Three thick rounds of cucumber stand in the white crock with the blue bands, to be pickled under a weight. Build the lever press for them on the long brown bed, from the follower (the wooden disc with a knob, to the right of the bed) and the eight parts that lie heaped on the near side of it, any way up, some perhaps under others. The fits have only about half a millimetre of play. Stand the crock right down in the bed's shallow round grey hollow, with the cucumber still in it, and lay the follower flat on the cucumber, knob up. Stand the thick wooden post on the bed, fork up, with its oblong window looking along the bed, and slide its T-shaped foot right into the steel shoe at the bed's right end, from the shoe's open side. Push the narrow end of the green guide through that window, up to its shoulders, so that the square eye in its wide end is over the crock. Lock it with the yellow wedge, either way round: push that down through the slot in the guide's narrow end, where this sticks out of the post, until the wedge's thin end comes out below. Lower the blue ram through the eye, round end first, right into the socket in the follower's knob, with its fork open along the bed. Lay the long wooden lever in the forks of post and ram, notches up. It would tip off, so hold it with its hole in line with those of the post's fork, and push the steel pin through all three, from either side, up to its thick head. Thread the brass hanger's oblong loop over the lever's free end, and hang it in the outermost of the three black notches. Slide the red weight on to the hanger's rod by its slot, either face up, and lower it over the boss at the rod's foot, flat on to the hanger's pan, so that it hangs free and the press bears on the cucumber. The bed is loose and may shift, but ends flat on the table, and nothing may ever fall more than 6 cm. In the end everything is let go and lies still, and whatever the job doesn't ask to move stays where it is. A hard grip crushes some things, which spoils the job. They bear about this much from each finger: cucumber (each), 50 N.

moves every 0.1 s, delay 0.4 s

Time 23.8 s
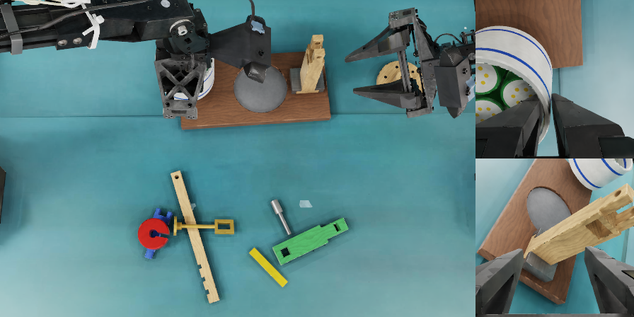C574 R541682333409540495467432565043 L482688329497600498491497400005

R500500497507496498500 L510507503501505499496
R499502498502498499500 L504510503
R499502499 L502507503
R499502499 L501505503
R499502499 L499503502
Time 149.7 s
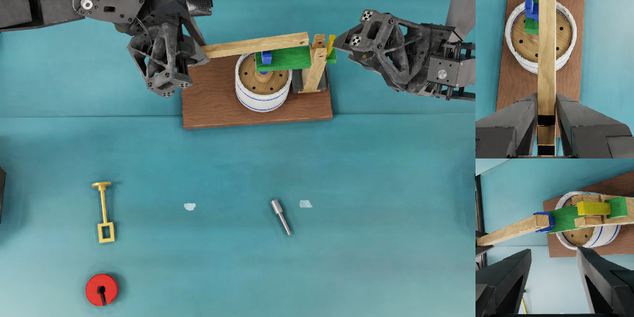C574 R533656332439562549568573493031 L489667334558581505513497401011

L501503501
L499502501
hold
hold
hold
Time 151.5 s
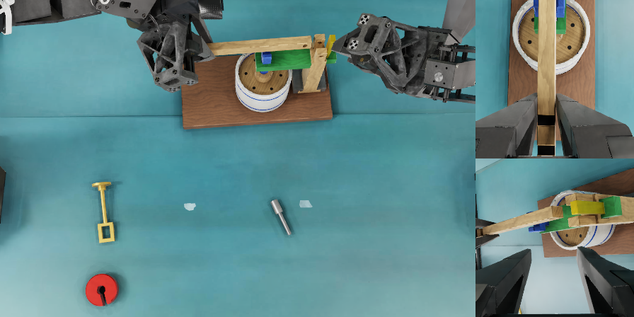C574 R534658332439563548569572492031 L490671337557582505509500400011

L500503499
L500505499
L500505499
L500506499
L500506499
L501506500
L501505499
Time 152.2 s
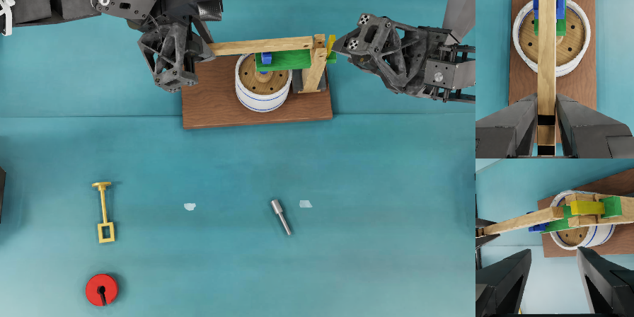C574 R534658332440563548569572492031 L490672337558582505509500400011

L500505499
L500504499
L501502499
hold
hold
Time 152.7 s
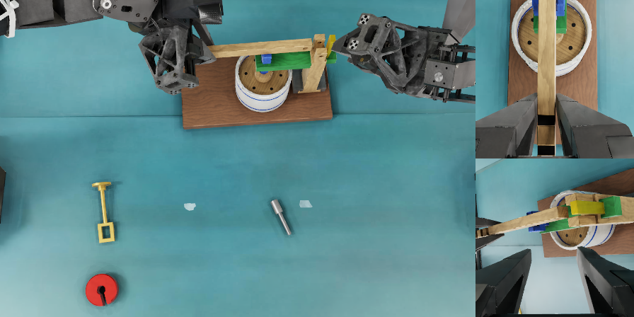C574 R534658332440563548569572492031 L490673337558582505509500400011

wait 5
L502499500
L504499499501500500490
L504499500
L504498499
L503498499
L503498499
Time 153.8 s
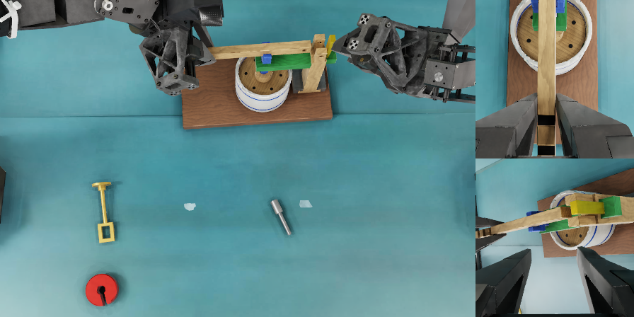C574 R534658332440563548569572492031 L490674337557582505509500400011

L504498499
L505498499
L505498500
L505498501
L505498501
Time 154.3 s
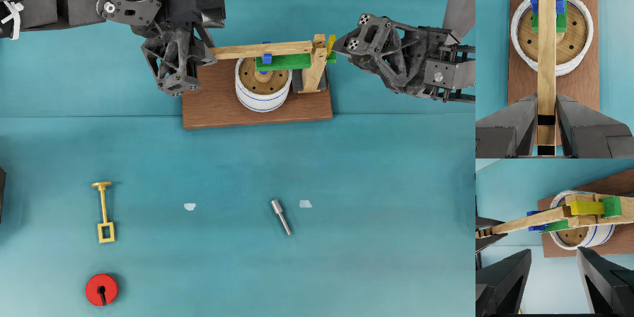C574 R534658332440563548569572492031 L491675337557582506509501400011

L505498501
L505499500
L504499501
L503499501
L502499501
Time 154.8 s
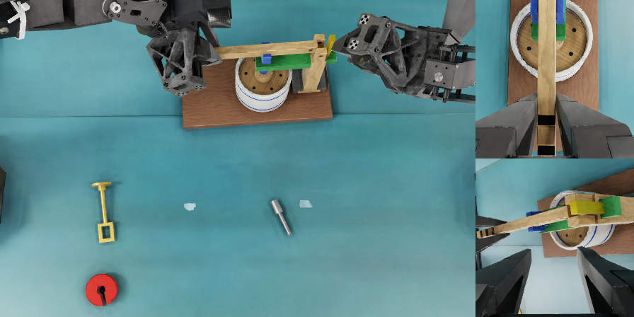C574 R534658332440563548569572492031 L493674337557582506509501400011

hold
hold
L500498500
L500498500
hold
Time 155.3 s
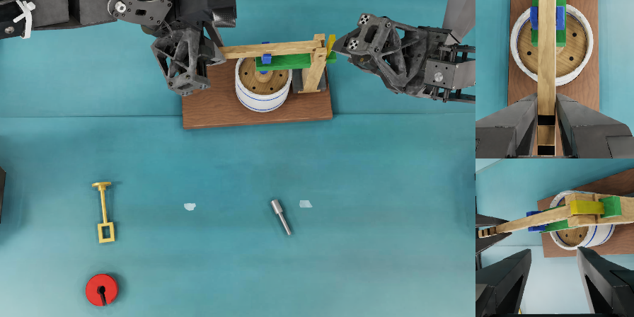C574 R534658332440563548569572492031 L494675337557582506509501400011

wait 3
L502499500
L504500501
L505501500
L505502500
L504503500
L503503501
L501503501
L500503500
L500502500
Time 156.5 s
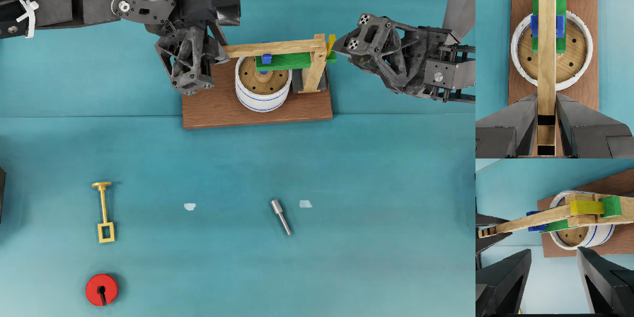C574 R534658332440563548569572492031 L496674337558582506509501400011

hold
L500502500
hold
hold
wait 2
R492511484497495491500
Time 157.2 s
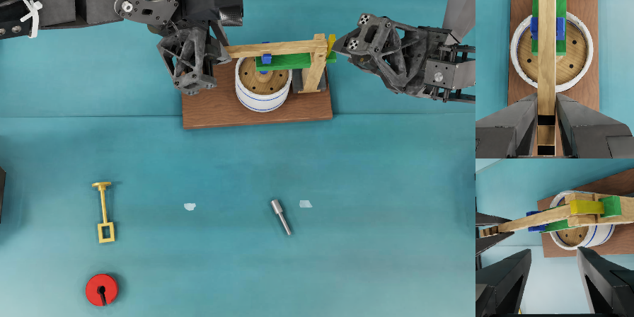C574 R534658332440563548569572492031 L496674337557582506509501400011

R484521467495490483500
R479530447491483475500
R479536436488479469500
R481538433484477467500
R481538432481477467500
R483536435478477469500
R485534437476477471500
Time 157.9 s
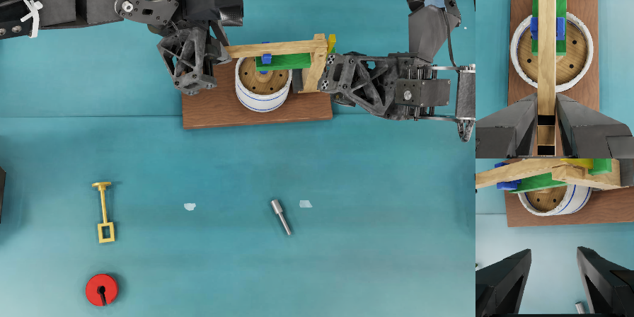C574 R529667319451580535586552500031 L496674337557582506509501400011

R486530444476479476500
R485526451476482481500
R484520471482489488500
R484516488488494494500
R486508499494499499500
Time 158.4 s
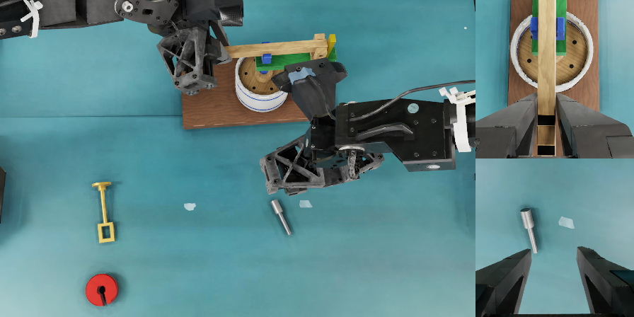C574 R523686292493600497596507528031 L496674337557582506509501400011

R489502504497501501500
R492496505499502502500
R494494503
R495493503
R496492502
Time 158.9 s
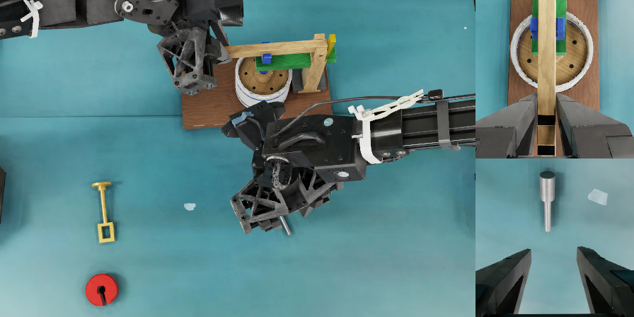C574 R518697281512597477590498543031 L496674337557582506509501400011

R496493502
R496492502
R497493502
R497494502
R497494501
R499495500
R499496500
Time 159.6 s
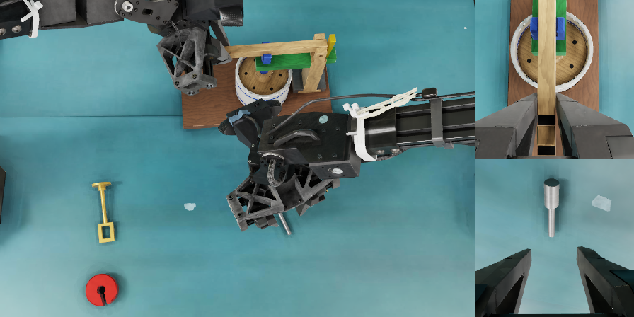C574 R517697282512596477591499542031 L496674337557582506509501400011

hold
hold
hold
hold
R497510506
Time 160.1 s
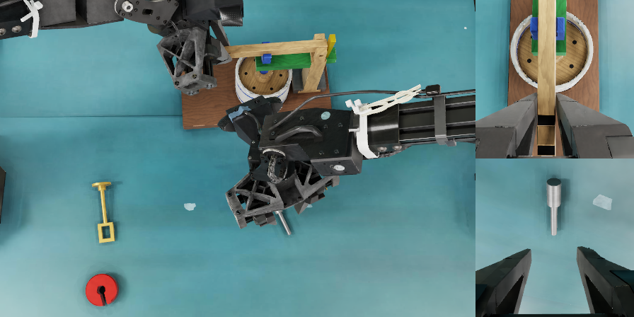C574 R517696283511597476591500541031 L496674337557582506509501400011

R495519512
R494527515
R495531515
R497528509
R499524504
R501520502
R502516500
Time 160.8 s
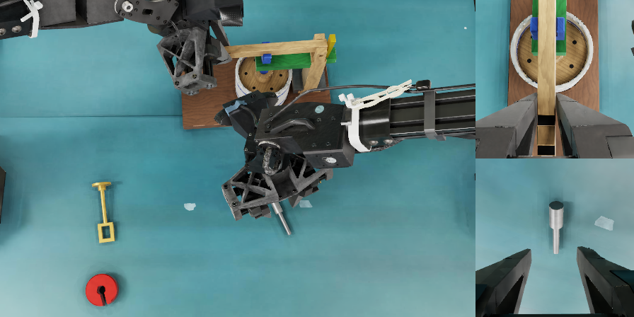C574 R515699286509597476591501541031 L496674337557582506509501400011

R502512500
R503510500
R503508500
R503508500
R503508500
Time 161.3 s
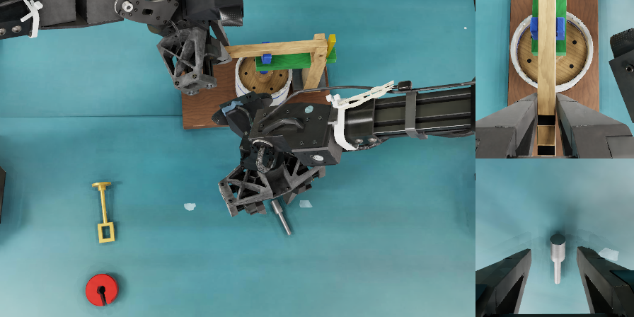C574 R513706288509597476591502541031 L496674337557582506509501400011

R503508500
R502506500
R502504500
R501502500
hold
hold
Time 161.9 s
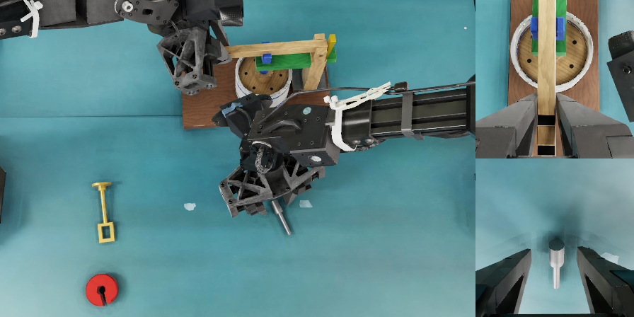C574 R514707288510597476591501541031 L496674337557582506509501400011

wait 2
R501500500500500500468
R501500500500500500468
R501500500500500500482
R501500500500500500490
R501500500500500500490
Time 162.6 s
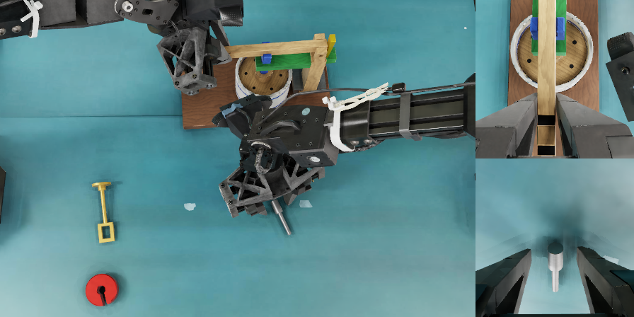C574 R514708288510597476591501541025 L496674337557582506509501400011

R502501500500500500490
R501494498
R502488496
R504479491
R504470488
R505469484
R505473483
R503482488
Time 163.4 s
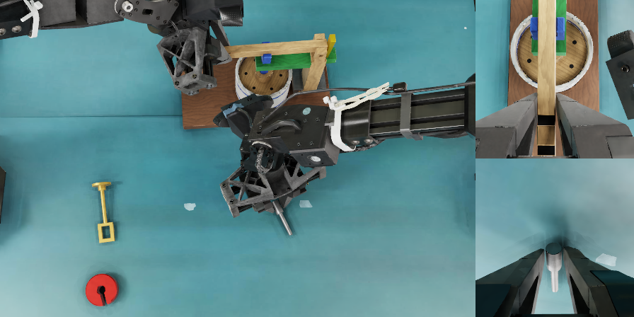C574 R515707288511596476591500541011 L496674337557582506509501400011

R501489493
R500493496
R500495497
R500495497
R500495498
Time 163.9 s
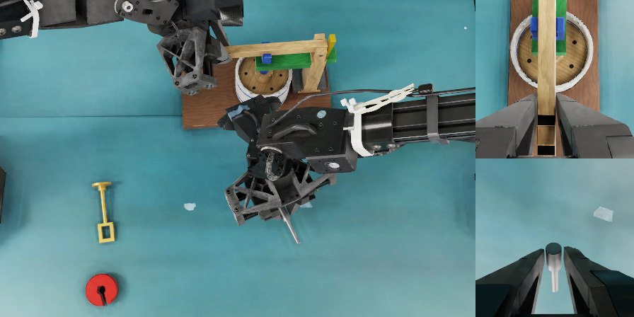C574 R516698284510596476591500541011 L496674337557582506509501400011

R500497498
hold
hold
hold
hold
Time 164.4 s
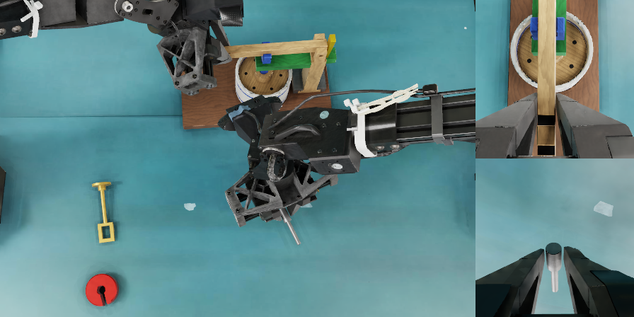C574 R516697283510597476591501541011 L496674337557582506509501400011

R502498500501490502490
R503495501501480504490
R505492502502470507490
R505489504503464509490
R506488506503461509490
R506488508504460508490
R507488511504460507490
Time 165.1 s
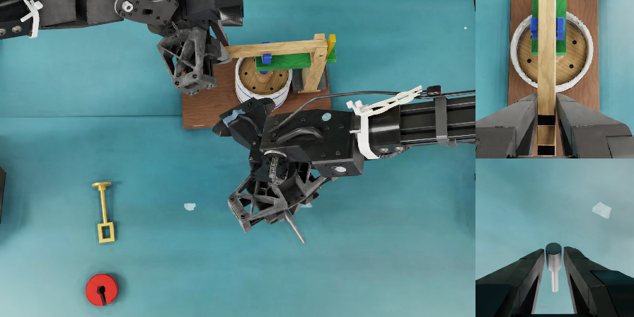C574 R517696283510597479583503555011 L496674337557582506509501400011

R507488512505459507490
R507488515505460506490
R506488518505460505490
R506488519505460504490
R506488520506460504490
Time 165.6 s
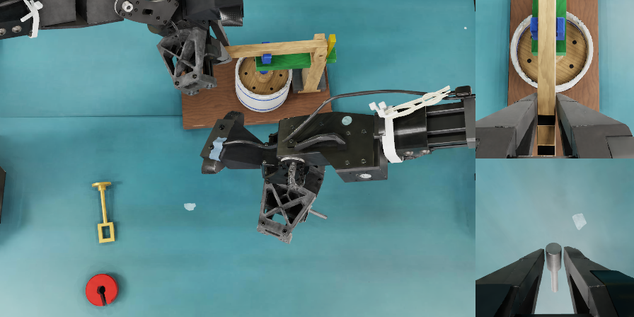C574 R520690286508599489534508594011 L496674337557582506509501400011

R507489521506461503490
R507489522507461502490
R507488524507461500490
R507489526507461499490
R508488528508461498490
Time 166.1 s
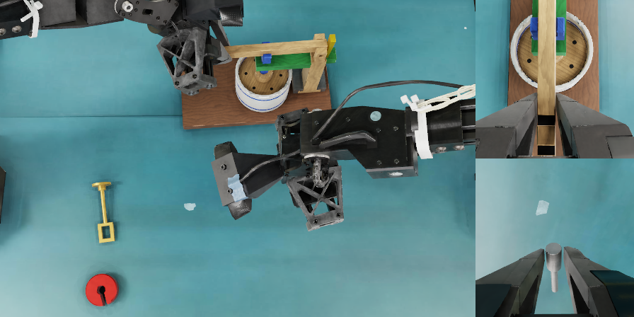C574 R523685293504600501467501595011 L496674337557582506509501400011

R508489530508462497490
R508489532509462495490
R508489534509462494490
R508490534509466494490
R507492533508471494490
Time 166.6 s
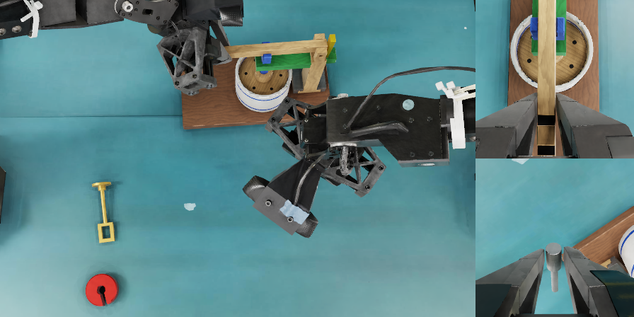C574 R527678302500599513416493554011 L496674337557582506509501400011

R504496528505482495490
R501499523503491497490
R500501518501497498490
R498502517
R497502514
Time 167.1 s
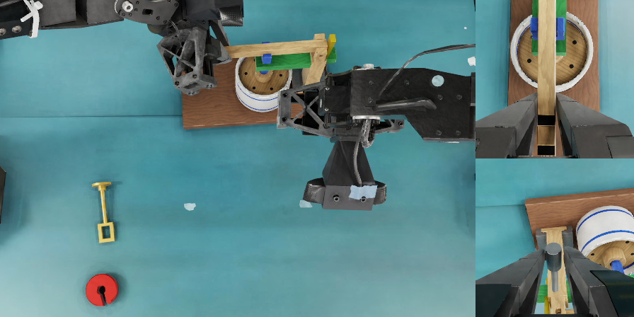C574 R530672314497597525400497500011 L496674337557582506509501400011

R496502511
R496502508
R496503505
R496503505
R496503506
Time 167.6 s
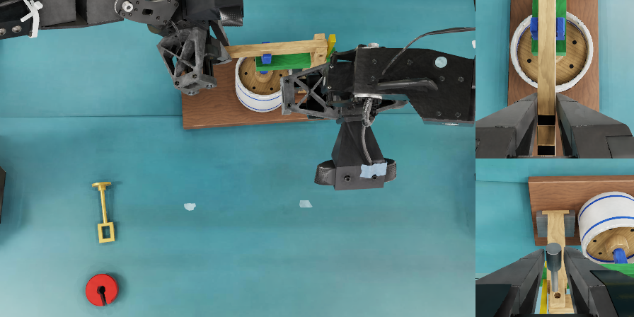C574 R531672320498596526400499494011 L496674337557582506509501400011

R496503505
R497503504
R498502502
hold
hold
hold
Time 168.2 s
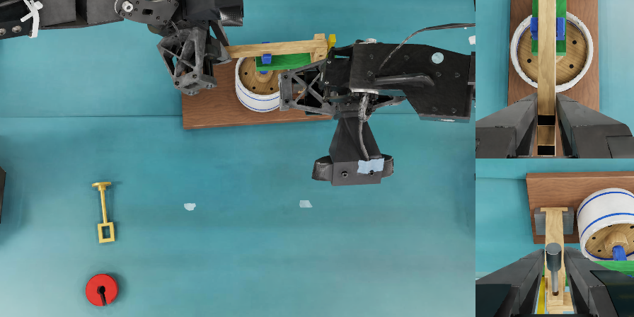C574 R530672321498596526400499495011 L496674337557582506509501400011

hold
R501500501
R501499503 L500499500500500502490
R501500504 L500498500
R500499504 L501498500500500502490
R500500502
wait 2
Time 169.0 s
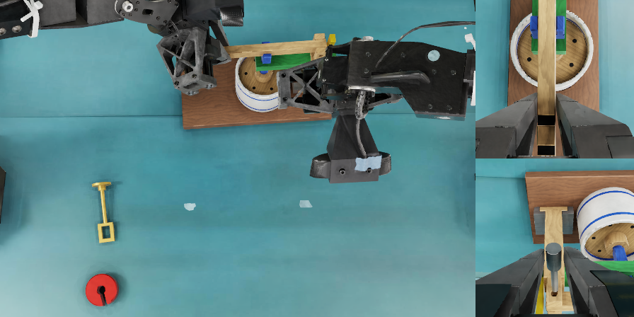C574 R530672322498597526400500495011 L496674337556582506509501400011

hold
hold
hold
hold
hold
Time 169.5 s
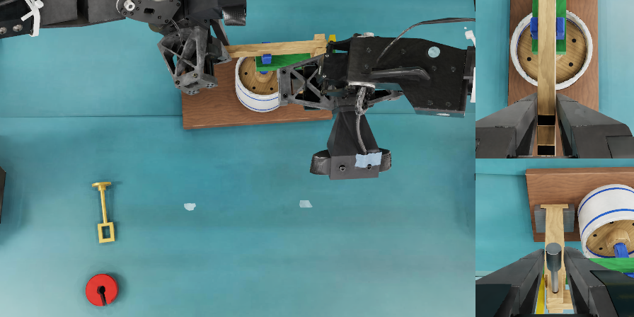C574 R530672323498597526400500495011 L496674337555583506509501400011

R500500501 L500500500
L499500500
R500500502
R500500502
R500500502
R500500503
R500500502
R500500502
R500500503
R500499504
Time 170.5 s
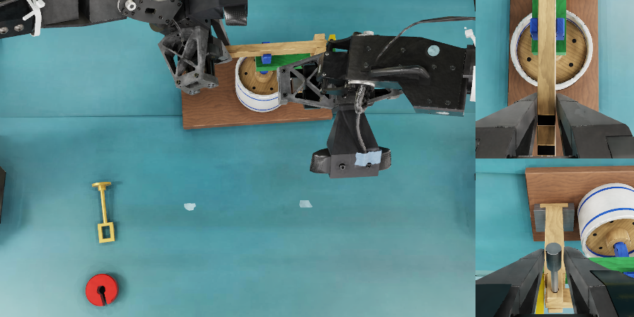C574 R530672323498597526400500495011 L496674337555583506509501400011

R500499504
R500499504
R500500504
R500500503
R500500503
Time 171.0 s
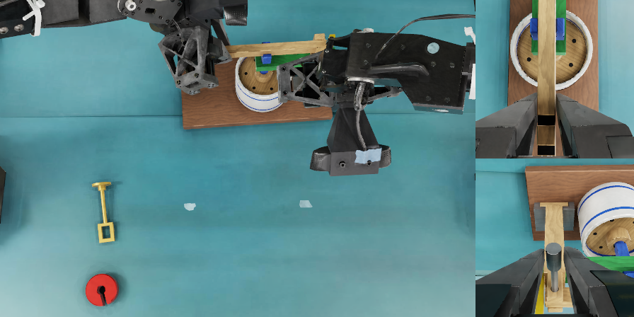C574 R530672324498597526400500494011 L496674337555583506509501400011

R500499502
hold
hold
R500500502
R500501502501500500490
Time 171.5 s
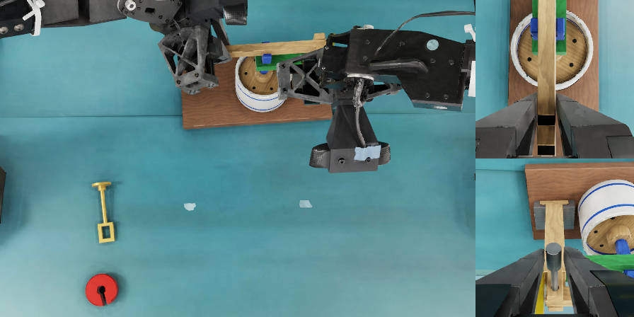C574 R530672324498597526400500495011 L496674337555583506509501400011

R499500503
R499500502
R500500503
R500500503
R499500504
R499500503
R500500503
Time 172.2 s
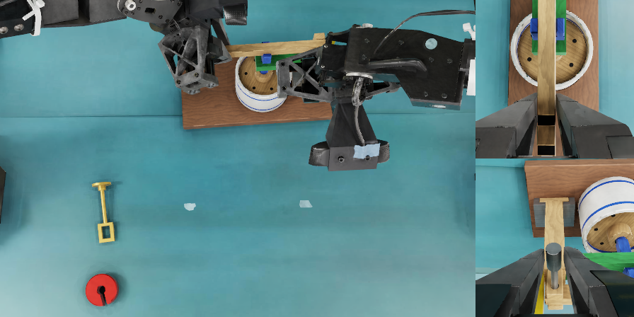C574 R530673325498596526400500495011 L496674337555583506509501400011

R500500503
R500500502
hold
hold
hold
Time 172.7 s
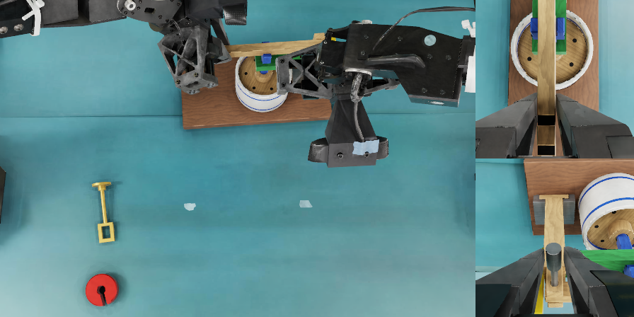C574 R530673327498596527400500495011 L496674337555583506509501400011

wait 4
R500500503
R499500506
R499500507501500501490
R499499508
R499500507
R499501508
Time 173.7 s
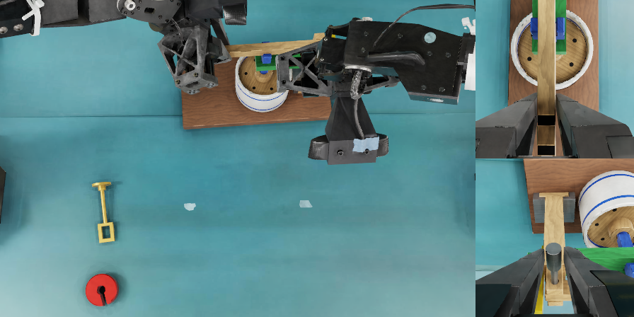C574 R530673328498596527400500495011 L496674337555583506509501400011

R499499507
R499499507
R499500506
R499500507
R499500507
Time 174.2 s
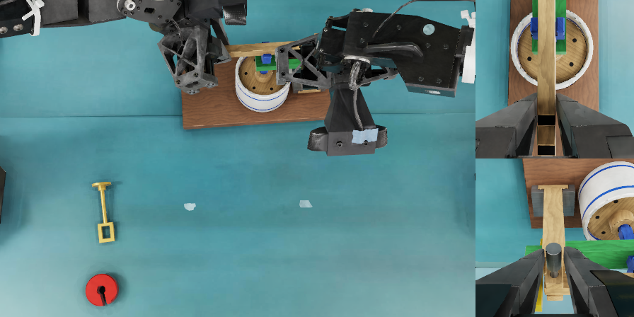C574 R529673330498596527400499495011 L496674337555583506509501400011

R499500508
R499499506
R499500504
R499500503
R499499502
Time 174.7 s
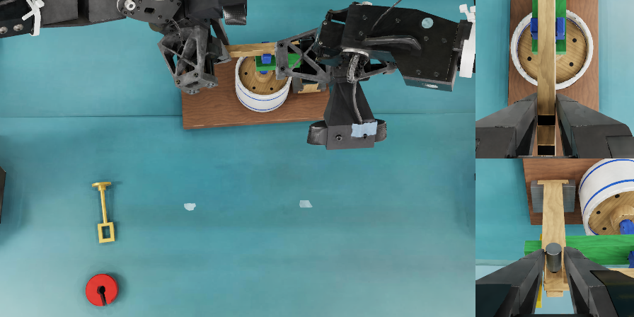C574 R529673332498596527400499495011 L496674337555583506509501400011

R500499502
R499499502
R500499502
hold
L497503500499499501490
L494507501
L495506501499499501516
L496506500499499501516
L497504500499500501512
L497503501
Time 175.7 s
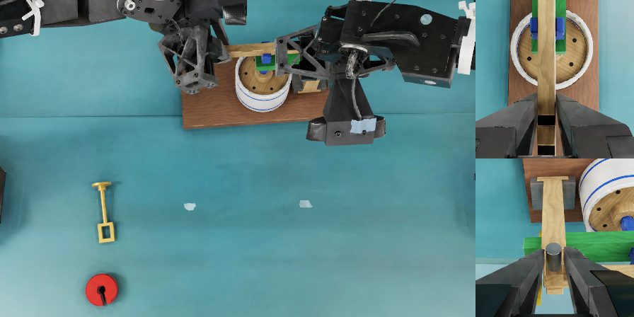C574 R529673333498596527400499495011 L496674337555583506509501400011

L498502501
L497503502
L498502502
R500500500500500500516 L494497502
R500500500500500500516 L490491501500500502500
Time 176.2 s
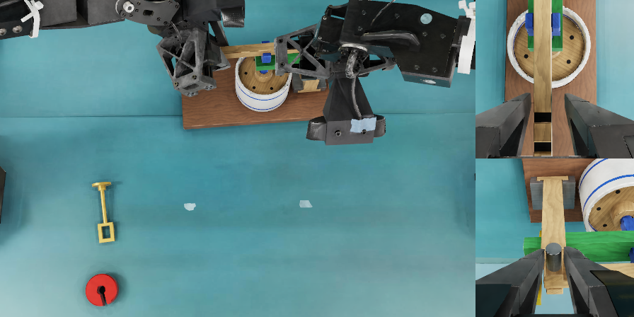C574 R529673333498596527400499495011 L495675337555583505509500400025

R500491496500500500512 L485478493501502502519
R500482488 L480467486503504501519
R500473484 L473467469506511504511
R499467481 L469470454509517507500
R499477484 L466483439511525512500
